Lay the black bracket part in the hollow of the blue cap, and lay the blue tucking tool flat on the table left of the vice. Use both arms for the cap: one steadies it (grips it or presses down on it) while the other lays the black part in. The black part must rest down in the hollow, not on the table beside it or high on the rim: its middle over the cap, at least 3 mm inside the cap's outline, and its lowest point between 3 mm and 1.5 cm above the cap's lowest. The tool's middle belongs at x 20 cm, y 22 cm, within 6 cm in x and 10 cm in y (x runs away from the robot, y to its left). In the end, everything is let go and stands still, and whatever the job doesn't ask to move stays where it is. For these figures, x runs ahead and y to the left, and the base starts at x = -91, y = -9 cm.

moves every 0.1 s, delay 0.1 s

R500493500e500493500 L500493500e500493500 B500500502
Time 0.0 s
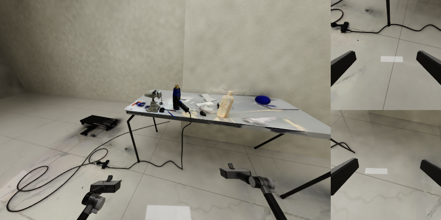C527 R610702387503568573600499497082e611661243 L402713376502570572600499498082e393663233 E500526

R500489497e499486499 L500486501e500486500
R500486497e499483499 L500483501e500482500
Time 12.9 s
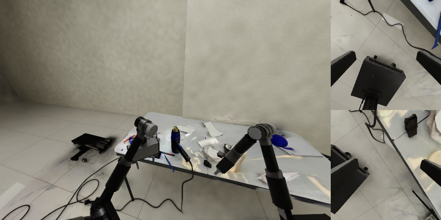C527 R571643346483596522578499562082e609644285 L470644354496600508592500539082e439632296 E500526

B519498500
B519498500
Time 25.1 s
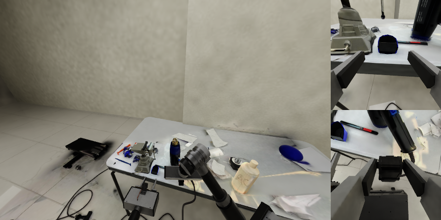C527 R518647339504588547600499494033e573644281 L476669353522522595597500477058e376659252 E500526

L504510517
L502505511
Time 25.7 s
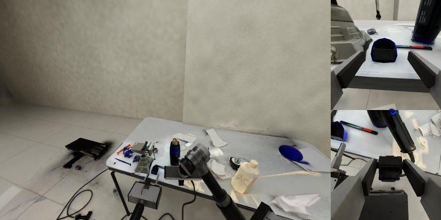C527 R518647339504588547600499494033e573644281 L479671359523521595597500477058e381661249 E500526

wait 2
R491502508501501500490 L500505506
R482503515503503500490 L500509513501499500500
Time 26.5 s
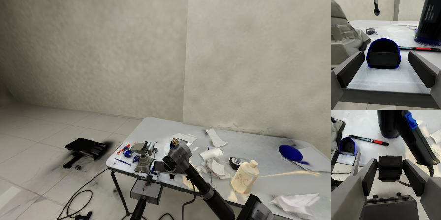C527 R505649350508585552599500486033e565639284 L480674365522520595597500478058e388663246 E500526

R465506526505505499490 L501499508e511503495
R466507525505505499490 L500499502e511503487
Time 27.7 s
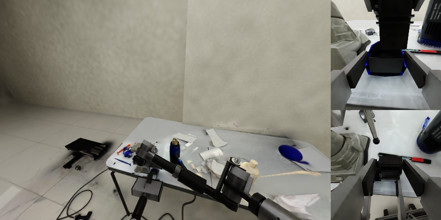C527 R482660369514581558597499478033e555617300 L480674368522520596597500478045e393664242 E500526

Re499505496
Re499505496
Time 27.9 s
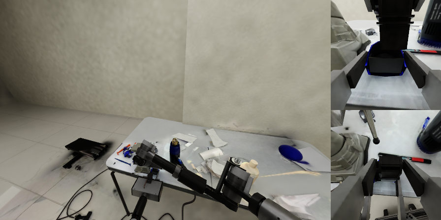C527 R482660369514581558597499478033e555617300 L480674368522520596598500478045e393664242 E500526

Re499505496
R497503501
R494506502
R497506504e503488510
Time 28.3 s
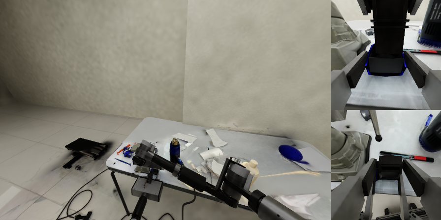C527 R480662369513581557597500478033e555614302 L480674368522520596598500478045e393664242 E500526

R500507503e500501500
R500509502e500506496
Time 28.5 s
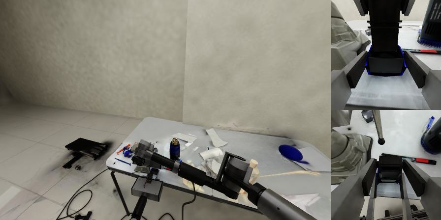C527 R480661370513580558598500478033e556610305 L480673368522520596597500478045e393664242 E500526

R500509501e500506495
R500510500e500507495
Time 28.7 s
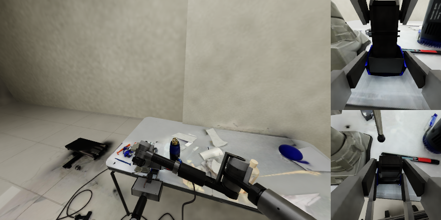C527 R480663371513580558598500478033e556610305 L480673368522520596597500478045e393664242 E500526

R500509500e500507494
R500505500
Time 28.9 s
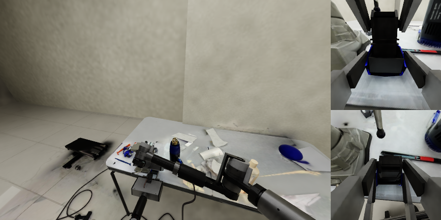C527 R480665371513580558598500478033e556611305 L480673368522520596597500478045e393664242 E500526

R500502500
Re499506494
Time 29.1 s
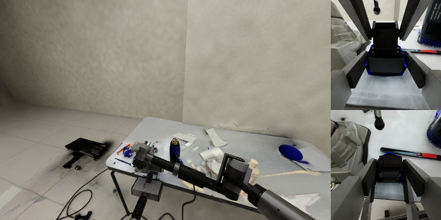C527 R480667370513581557598500478033e556611305 L480673368522520596597500478045e393664242 E500526

Re498509492
Re498509492
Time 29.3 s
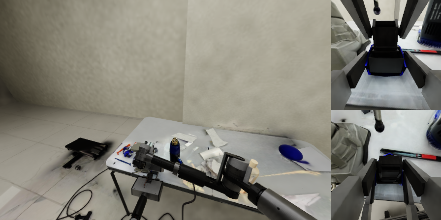C527 R480667370513581558598500478033e556610305 L480673368522520596597500478045e393664242 E500526

Re498509492
R500500500500500500514
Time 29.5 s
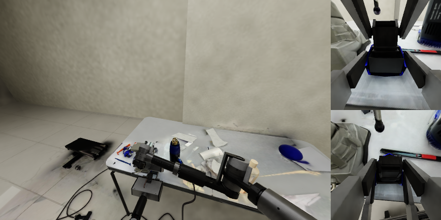C527 R480667370513581558598500478033e556610305 L480673368522520596597500478045e393664242 E500526

R500501500500500500513
hold
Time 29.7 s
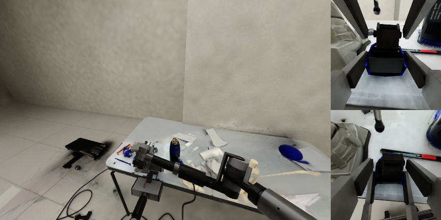C527 R480667370513581558598500478044e556610305 L480673368522520596597500478045e393664242 E500526

hold
hold
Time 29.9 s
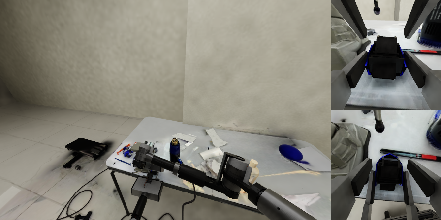C527 R480667370513581558598500478046e557610305 L480673368522520596597500478045e393664242 E500526

hold
R500491499
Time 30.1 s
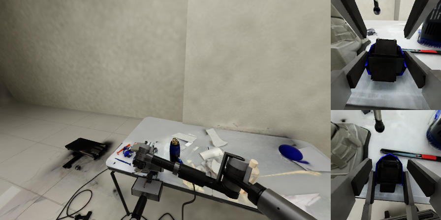C527 R480667370513581558598500478046e556610305 L480673368522520596597500478045e393664242 E500526

R500482498
R502476491e500507496
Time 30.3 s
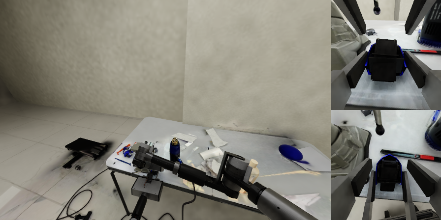C527 R480664370513580558598500478046e556610305 L480673368522520596597500478045e393664242 E500526

R506472484e503510495
R508469476
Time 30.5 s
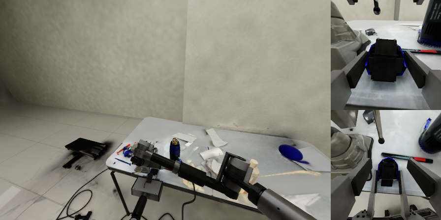C527 R480657367513580559598500478046e556610305 L480673368522520596597500478045e393664242 E500526

R511466473 Le506501494
R509470477e501511493 L500500500500500500514e506501494
